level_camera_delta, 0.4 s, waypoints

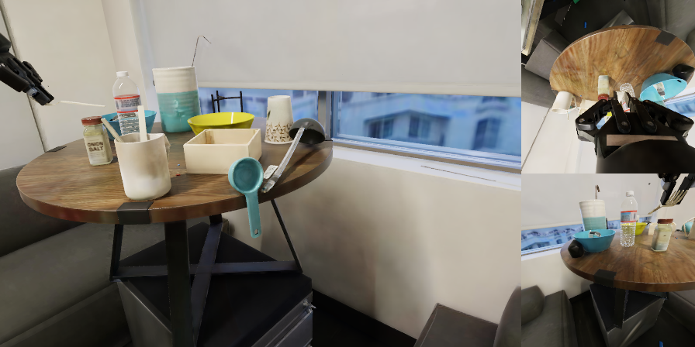R -493 73 731, 53 83 14, -23 -2 97, 23. Camera 226, -2 36 93, 100 5 0

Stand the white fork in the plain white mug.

R515411466486482539477
